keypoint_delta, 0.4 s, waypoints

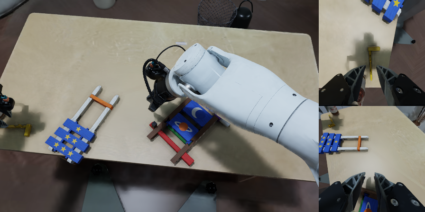R -18 622 316, -44 87 24, 51 2 86, 21. L -479 679 258, -4 100 -7, -2 -7 -100, 26. Camera 745, 0 91 41, 100 0 0

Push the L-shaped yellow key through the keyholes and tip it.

R500500500498500496503500504 L483500500509501501506500502
